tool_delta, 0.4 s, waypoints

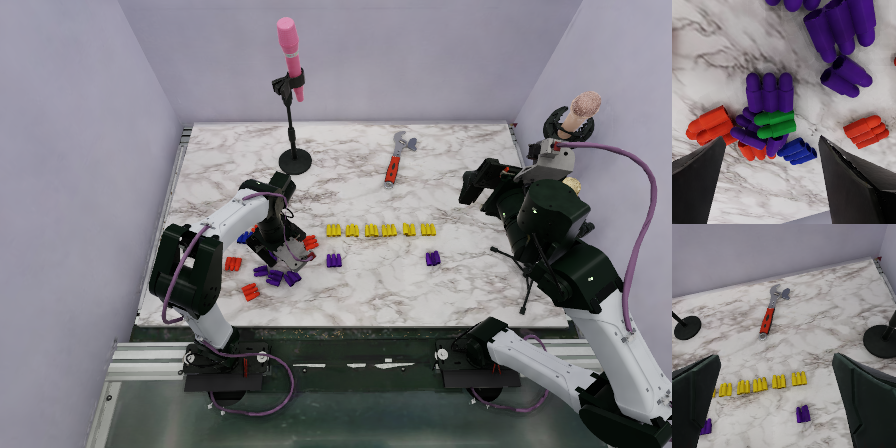R 291 544 420, 3 15 99, 98 18 -6, 87. L -168 881 456, 7 100 -5, -70 2 -71, 69. Camera 947, 0 86 51, 100 0 0

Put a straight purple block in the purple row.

R500500500500500500500 L497498530496501500501
